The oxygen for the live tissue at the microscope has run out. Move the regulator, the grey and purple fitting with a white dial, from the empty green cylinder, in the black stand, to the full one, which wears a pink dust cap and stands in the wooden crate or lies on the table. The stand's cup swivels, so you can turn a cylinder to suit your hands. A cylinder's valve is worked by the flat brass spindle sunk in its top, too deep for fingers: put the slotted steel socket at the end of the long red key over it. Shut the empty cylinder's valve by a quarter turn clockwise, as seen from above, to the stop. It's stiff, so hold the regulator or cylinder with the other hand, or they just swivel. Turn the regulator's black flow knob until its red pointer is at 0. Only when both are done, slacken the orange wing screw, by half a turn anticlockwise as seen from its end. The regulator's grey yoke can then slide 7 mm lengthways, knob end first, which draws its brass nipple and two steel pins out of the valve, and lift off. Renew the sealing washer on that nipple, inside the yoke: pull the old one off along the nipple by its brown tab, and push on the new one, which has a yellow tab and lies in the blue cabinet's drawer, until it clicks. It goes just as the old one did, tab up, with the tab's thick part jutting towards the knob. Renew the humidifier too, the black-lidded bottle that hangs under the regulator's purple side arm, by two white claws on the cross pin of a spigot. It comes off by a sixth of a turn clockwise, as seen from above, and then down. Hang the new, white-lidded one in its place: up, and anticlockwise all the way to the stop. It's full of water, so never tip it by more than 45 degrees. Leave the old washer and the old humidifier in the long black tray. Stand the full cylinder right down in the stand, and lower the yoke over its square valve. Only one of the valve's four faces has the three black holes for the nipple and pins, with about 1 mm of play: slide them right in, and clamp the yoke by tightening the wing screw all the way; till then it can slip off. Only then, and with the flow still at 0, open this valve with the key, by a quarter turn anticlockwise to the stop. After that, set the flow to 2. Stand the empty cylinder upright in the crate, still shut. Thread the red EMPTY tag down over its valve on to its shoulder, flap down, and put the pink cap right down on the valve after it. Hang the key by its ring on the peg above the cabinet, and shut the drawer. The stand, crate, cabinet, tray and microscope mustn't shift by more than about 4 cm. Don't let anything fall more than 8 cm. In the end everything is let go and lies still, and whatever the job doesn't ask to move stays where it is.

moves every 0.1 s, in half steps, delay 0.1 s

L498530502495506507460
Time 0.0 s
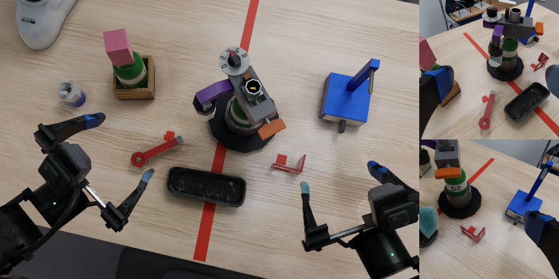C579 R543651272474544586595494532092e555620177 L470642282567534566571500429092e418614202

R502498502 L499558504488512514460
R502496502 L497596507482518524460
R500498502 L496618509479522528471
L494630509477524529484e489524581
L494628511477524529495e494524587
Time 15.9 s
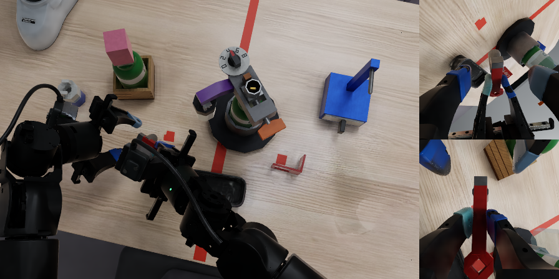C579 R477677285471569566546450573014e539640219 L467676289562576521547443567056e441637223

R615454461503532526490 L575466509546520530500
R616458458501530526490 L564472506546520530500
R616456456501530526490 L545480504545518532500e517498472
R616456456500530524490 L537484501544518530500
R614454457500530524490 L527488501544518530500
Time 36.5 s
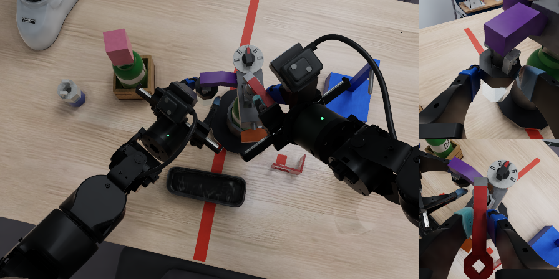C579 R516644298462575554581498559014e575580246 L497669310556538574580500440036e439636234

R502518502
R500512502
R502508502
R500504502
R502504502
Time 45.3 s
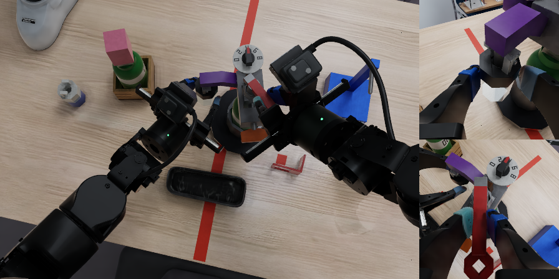C579 R516646298462576554580498559014e575581247 L497669310556537574580500440036e439636234

R502506500
R502504500
R502504502
R502504500
hold
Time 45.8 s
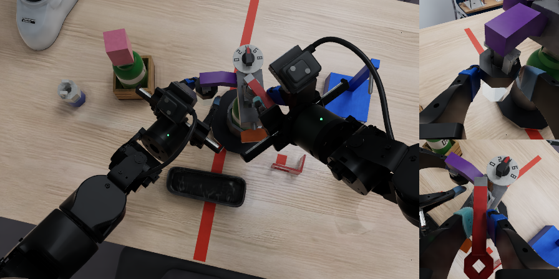C579 R516646299462576554580498559014e575581247 L497669310556537574580500440036e439636234

hold
hold
R500494498
R502484498500502502490
R502480498
R499476496499500504490
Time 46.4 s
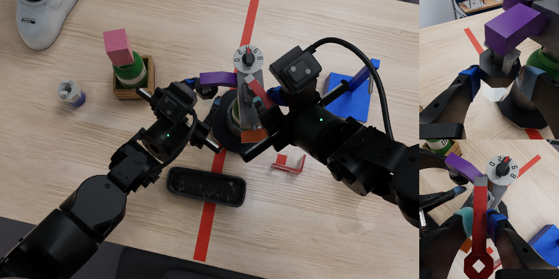C579 R516646298463576554581498559014e575581247 L497669310556537574579500439036e439636234

R500480498
R498486498
R498492498
R498492498
R498492498
R498494498
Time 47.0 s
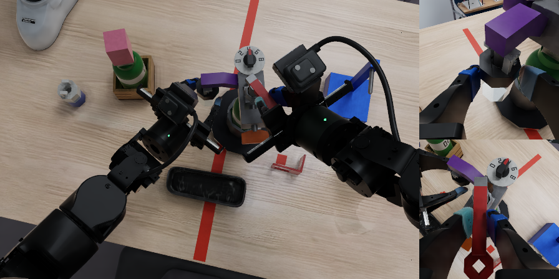C579 R517644298462576553581500558014e576581245 L497669310557537573579500439036e439636234

R498496500
hold
hold
hold
hold
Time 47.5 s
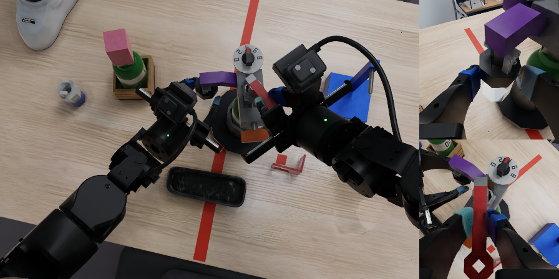C579 R516644297462576553581500559014e577580244 L497669310556537574580500440036e439636234

R502476500
R504456497
R522450478
R543460457
R547476459
R541484470
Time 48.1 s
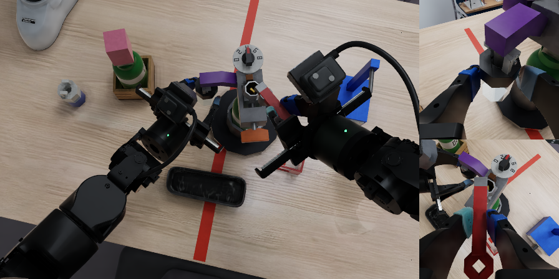C579 R520636291461576552580501560014e581578235 L497669310556537574580500440036e439636234

R524490485
R509496496
hold
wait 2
R506500499502500498490e501500496
R525500502501504494490e503498483
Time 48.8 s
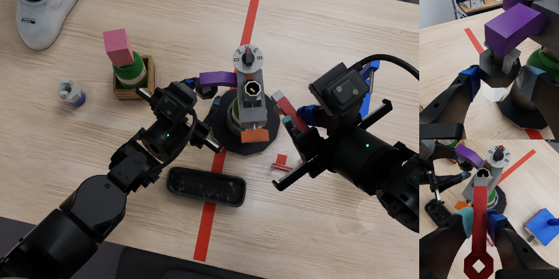C579 R524635288461575553581500559014e584578227 L497669310556537574580500440036e439636234

R551500503502512491490e508498466
R576498502504518487490e511500447
R591496497502522487490e510506433
R599494494502524489490e508516421
R599496488502528491490e504532414
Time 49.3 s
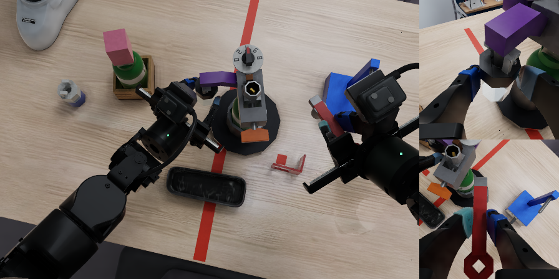C579 R539636287474579555586492551014e585580218 L497669310556537574580500440036e439636234

R593500485503530495490e498550413
R572508483503526504490e491566418
R547520481502522510490e483580432
R519530482500516512490e474598446
R484516503505508517490e468614467
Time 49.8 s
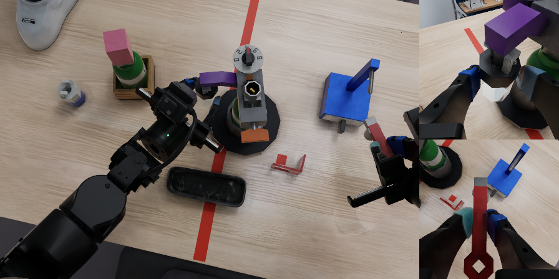C579 R555641279486582555593492536014e584592201 L497669310556537574580500440036e439636234

R456506524512500520490e460618493
R433504533512490520490e456610516
R415498538512484520490e455600533
R406486544515480517490e454588547
R404478544517478513490e455574555
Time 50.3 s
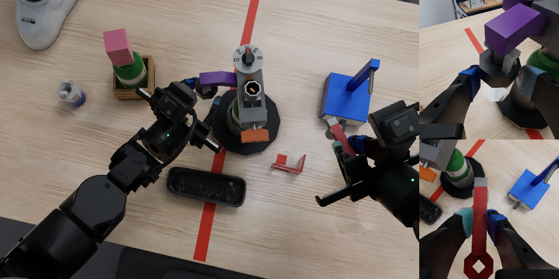C579 R541645283472577557590502543014e575616200 L497669310556537574580500440036e439636234

R410472539516478509490e458560557
R421470533513478506490e465544553
R440474525511484504490e473530544
R464482517509490502490e483516528
R485492509e492508512
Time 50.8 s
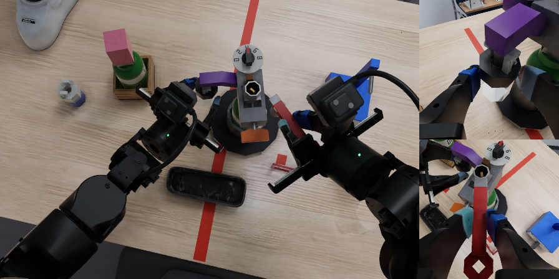C579 R523640289459570558582500558014e567628211 L497669310556537574580500440036e439636234

R497500505
hold
hold
hold
hold
hold
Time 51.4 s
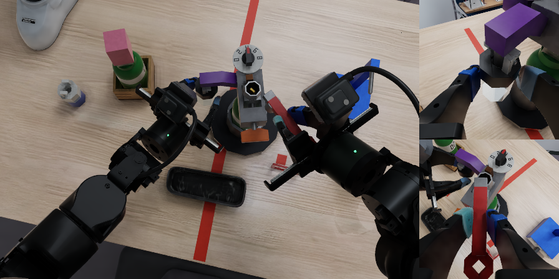C579 R522640290458569558581500559014e566629212 L497669310556537574580500440036e439636234

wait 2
R507500484
R515500471
R512500475
R505504485
R499500494
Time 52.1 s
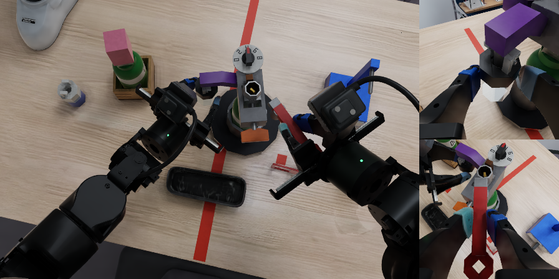C579 R524640287458569558581500559014e567627209 L497669310556537574580500440036e439636234

R499498496
R500496498
R500496498
hold
hold
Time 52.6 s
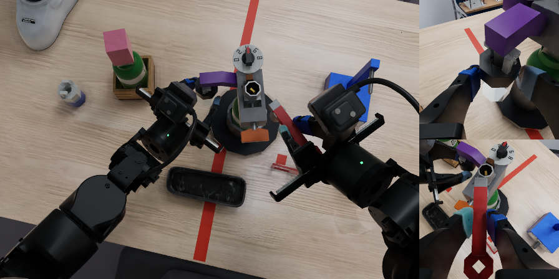C579 R524640287458569558581500559014e567627209 L497669310556537574580500440036e439636234

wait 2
R491502516498496498490
R483506532497490496490
R477506549497486494490
R472502558497486494490
R471498554499486496490
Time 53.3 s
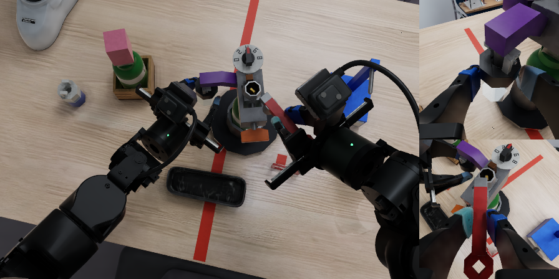C579 R521642292456573552577500564014e566628216 L497669310556537574580500440036e439636234

R474494547499488496490
R485496529500494498490
R492494514
R497498505
hold
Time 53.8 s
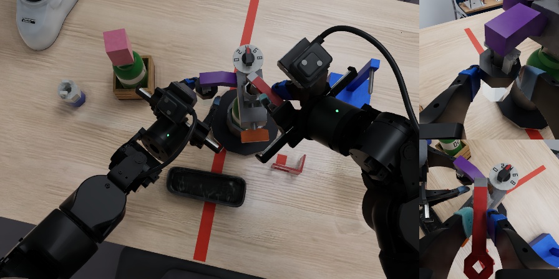C579 R517642299455574549573499569014e563629226 L497669310556537574580500440036e439636234

hold
hold
hold
hold
hold
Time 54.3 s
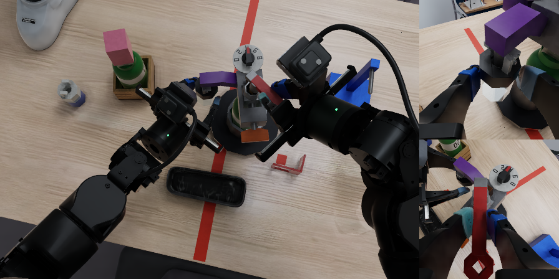C579 R517642299454574549572499569014e563629226 L497669310556537574580500440036e439636234

hold
R500504500
R498508502498502498490
R498506502
hold
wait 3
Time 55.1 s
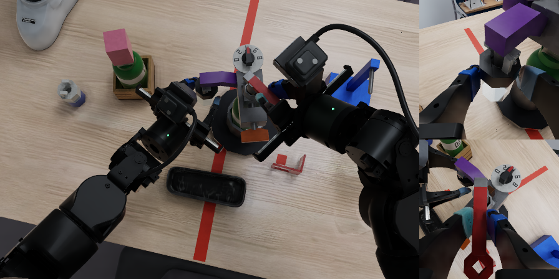C579 R516643299454575548572499569014e562629227 L497669310556537574580500440036e439636234

hold
hold
R500504500500498498490
R498506500
R498504500
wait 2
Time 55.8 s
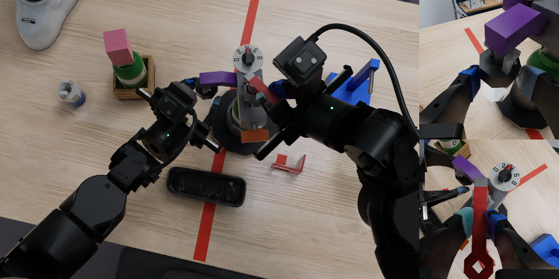C579 R517644299455575548572499569014e562629227 L497669310556538574580500440036e439636234

hold
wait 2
R500504500
R500510500
R500514500
R500514498
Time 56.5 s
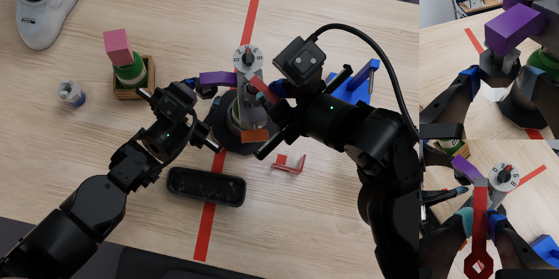C579 R517644300455575549572498569014e562629227 L497669310556538574580500440036e439636234

R500516498e510492498
R501520496e512492498
R507518495495500495490
R509516496495502495490
R509516496495502495490
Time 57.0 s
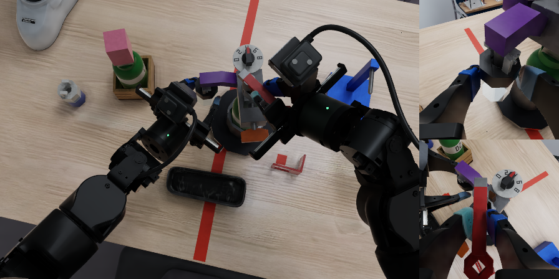C579 R515644300453573550571498570014e563629227 L497669310556538574580500440036e439636234

R509516496495504495490
R509516494495504495490
R509516494495502495490
R509516494495502495490
R509514494495502495490
R509514494495502495490
R509514494495502495490
R509514494495502495490
R508514497495502495490
R508514497495502495490
R507514495495502495490
R507514495495502495490
R507514495495500495490
R508514497495500495490
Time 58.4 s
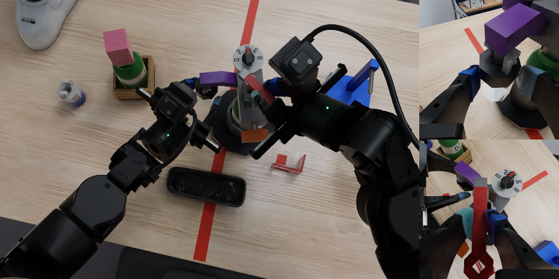C579 R515644300453573550572498570014e563629227 L497669310556538574580500440036e439636234

R509506494495500495490
R509496494497502494490
R508490497
R506484497
R502484500
R500486502
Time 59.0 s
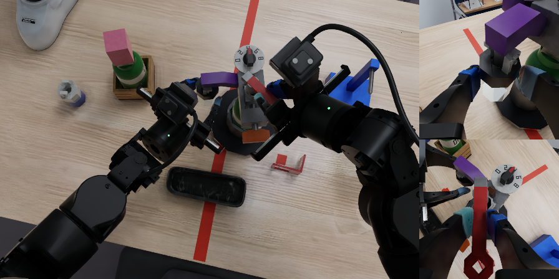C579 R516644299456576548572498569014e564628228 L497669310556537574579500439036e439636234

R499486504
R499486504
R495484505505498505490
R495484505505498505490
R494486503503500506490
R494488503
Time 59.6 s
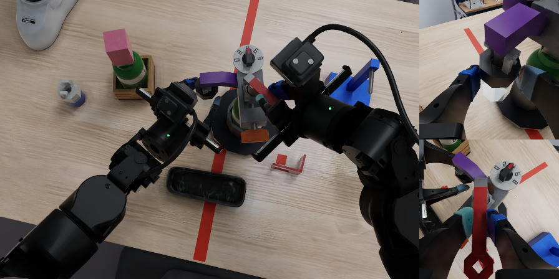C579 R517644299457577548572498569014e564628227 L497669310556537574580500440036e439636234

R496492503
R496494501
R496496501
R498496500
R498496500
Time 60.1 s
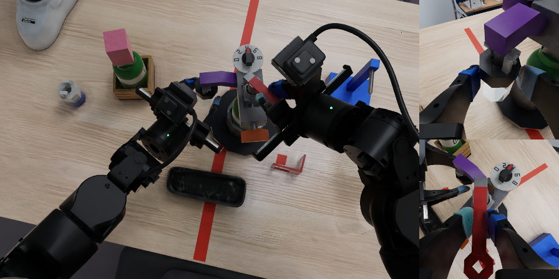C579 R516643299456576548572498569014e564628227 L497669310556538574580500440036e439636234

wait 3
R502506500
R504514499
R504518499
R506522499
R504522497
R504522497
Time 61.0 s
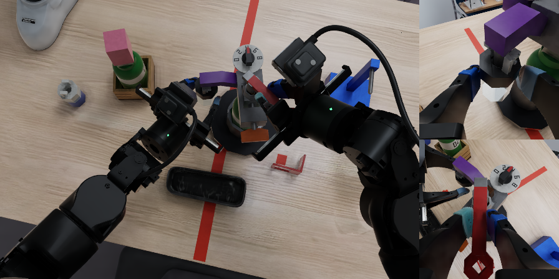C579 R516644300455574549572498569014e564628227 L497669310556538574580500440036e439636234

R504520497e508494499
R506518497495502495490e508494501
R506518497493502495490
R504508499
R504510499
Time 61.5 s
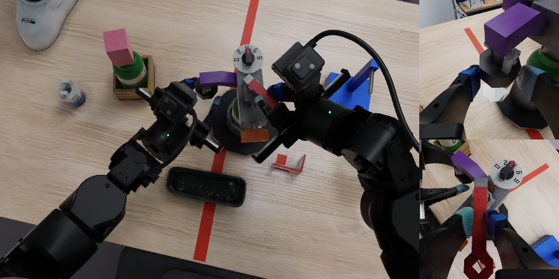C579 R516646299455575549572499569014e565628226 L497669310556538574580500440036e439636234

R504508499
R504508497
R502506498
R502506498
R502504500
R502504500
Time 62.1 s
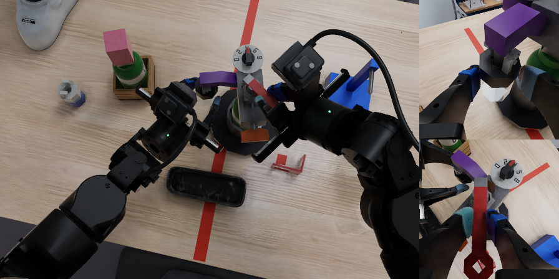C579 R516646299455575548572499569014e565628226 L497669310556538574580500440036e439636234

hold
hold
hold
R500504500
R500508500
R498506500502512500490 L499500496500494500490
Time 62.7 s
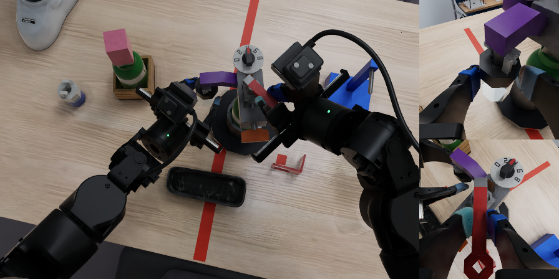C579 R517647299455576548572499569014e564628226 L497669310556538574580500440036e439636233

R496502499502524500490 L497500494500490500490
R495500495500534500490 L496500491500482500490
R493498495500538500490 L496500489500480500490
R493500495502542502490 L494502487500476500490
R491498496502544502490 L495500485500476500490
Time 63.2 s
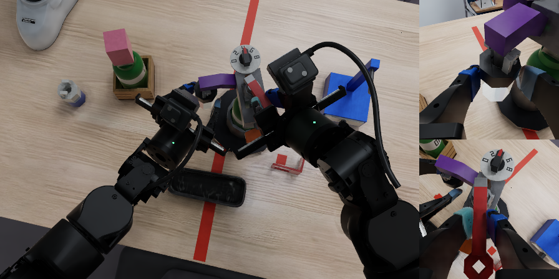C579 R516648299469576557587498549014e561631224 L496669308547537580586501449036e441637230

R489498496500548502490 L495502485498474500490
R489498496500548502490 L497502484498476498490
R487498498502546502490 L497502484498476498490
R487498498502546502490 L497502484498474500490
R488498500501544504490 L497502484500476500490
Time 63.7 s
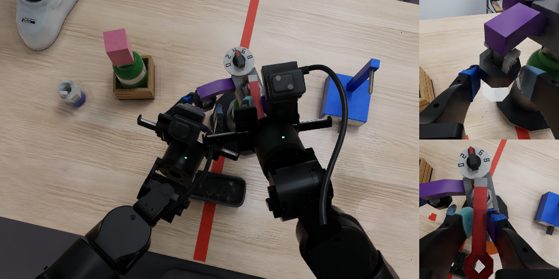C579 R514648298495576565599497510014e550637222 L496669305530537588594501467036e446638224

R488498500501540504490 L499502486500478498490
R488498502500534502490e424516494 L500500488500480498490
R491496504502530502490e418514487 L500500490498482498490
R494500501501520506490 L499500494500490500490
R494498501501508506490
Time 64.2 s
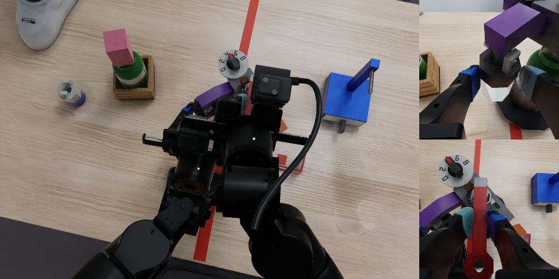C579 R512648298515576564598496481014e537640223 L495669302516537591598501483036e451639221

R502500502501492504490
R506498501500478502490
R506498501500470502490
R508500501502468502490
R506498499502480502490
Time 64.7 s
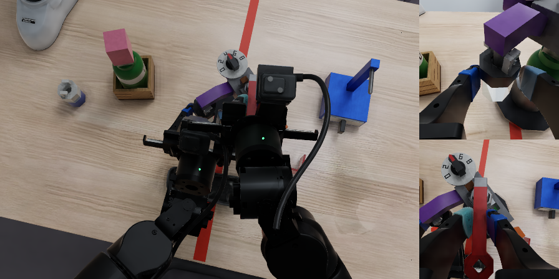C579 R513648298505576565600498494014e539640221 L495669302515537592599501484036e452639221

R504498499500494500490
hold
hold
R502490500
R502482500
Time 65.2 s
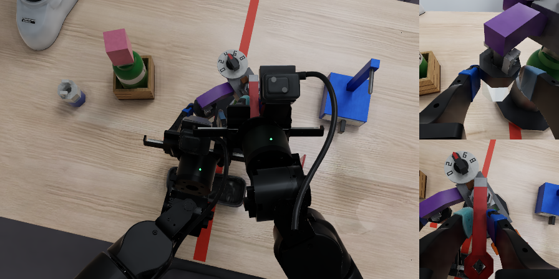C579 R513648298501576565600498500014e542639221 L495669302515537592599501484036e452639220

R500476502
R498470502
R498464502 L496500503
R498460502 L496500503
R497468486509500502490 L496500503
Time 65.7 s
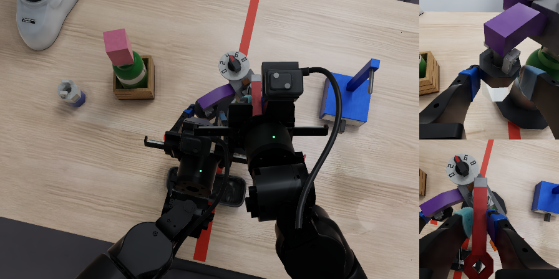C579 R514644297502578563600497500014e543639222 L496669301515537592599501483036e452639220

R498478470513500504490
R498488454515502503490
R500496443511502502490
R498496447509502502490
R500496455509502502490e487500429
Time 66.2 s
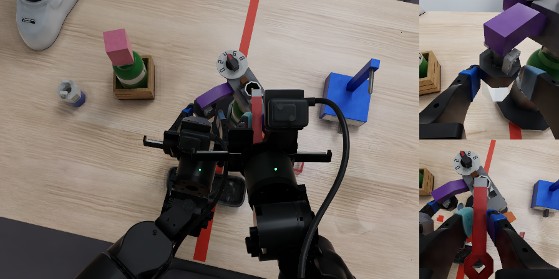C579 R513640288501572569600499499014e544639215 L495669302515537592599501484036e452639220

R497498474507500503490e483500450
R498502488
R500496500
R503490504
R501490506
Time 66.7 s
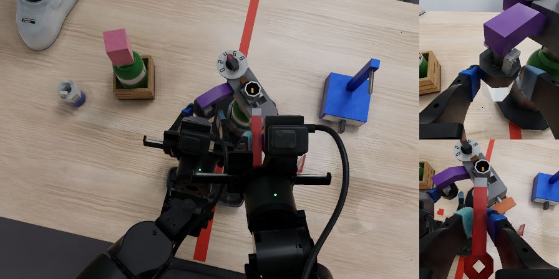C579 R513641283501571570600499499014e543639207 L495669302515537592599501484036e452639220

R501490506
R501494504
R500496502
hold
hold
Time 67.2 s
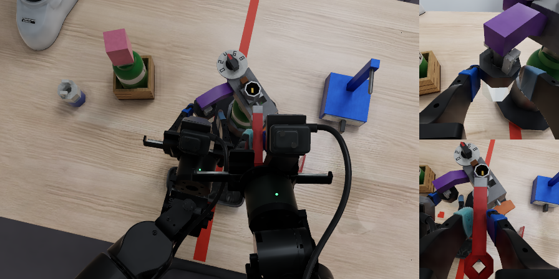C579 R513640284501570572600500498014e543639206 L495669302515537592599501484036e452639220

hold
R522520488504508497490
R544540476506518497490
R575580454501528494490
R589600441501534494490e506452379
R597616429496536491490e485448385
R594618424495536495490
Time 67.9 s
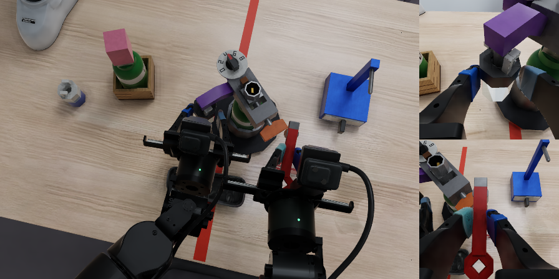C579 R528650279517560578598500478014e546633190 L495669302515537592599501484036e452639220

R592614426497536496490
R595608432499538494490e450480458
R595606432501538494490e434494475
R591606432502540498490
R586600435502538498490
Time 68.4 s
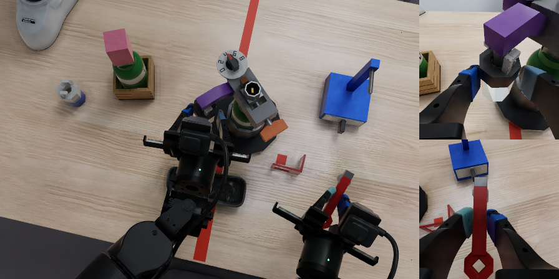C579 R552674264543554572586499449014e537628179 L495669302515537592599501484036e452639220

R581592444504534497490
R555578469504522497490
R532570484502514498490
R510550500
R505538503
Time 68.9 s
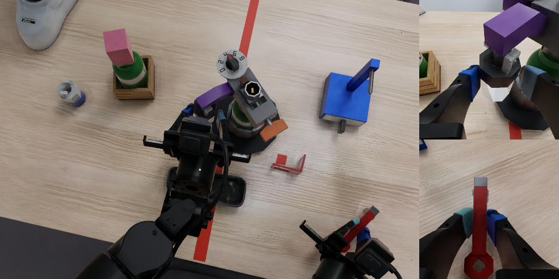C579 R565693254558551563574499433014e532633184 L495669302515537592599501484036e452639220

R501520506500500500523e511508516
R502508502498500500523e511504506
R500504500498498498518
R504504497
R502504498
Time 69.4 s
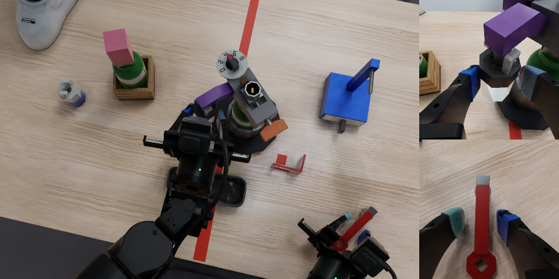C579 R565697254558551563573501432035e532635188 L495669302515537592599501484036e452639220

R502504500
hold
hold
hold
hold
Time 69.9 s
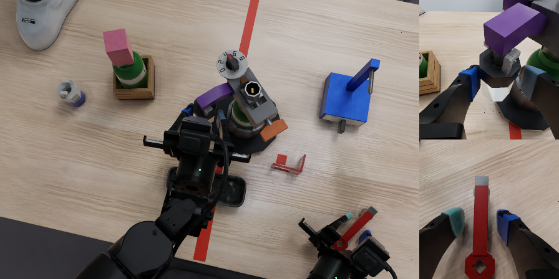C579 R566697254559551563573500432035e532635188 L495669302515537592599501484036e452639220

hold
hold
R485484484 L510500478500514500490
R472466469 L522500455500528500490
R464462462 L538500442498540500490
R468472459 L552502440498544500490
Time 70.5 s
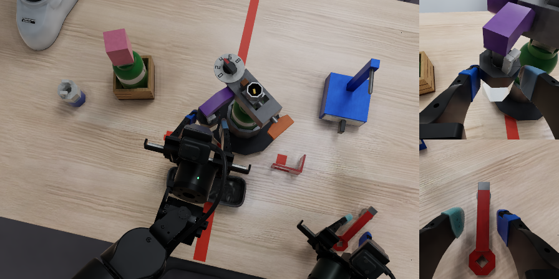C579 R564692252559549563573499432035e532633185 L498669297525537590596501473036e449638219

R479486475 L550504452498538498490
R490496488e508490488 L542504466498528498490
R495498495e511496494 L523510483498514500490
R498496500 L508514497
R502494500 L502522502
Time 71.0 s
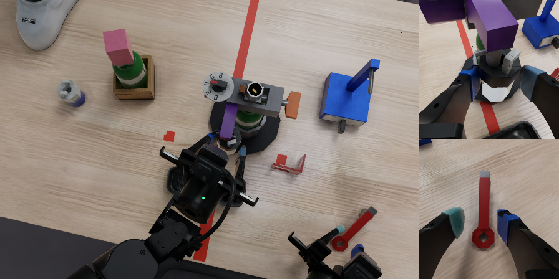C579 R560690248559551563573499432035e531630180 L506671289544539581588500452036e445637219

R500496500 L502526500e501502516
L504522501e501502518
L504516501
L498508502
hold
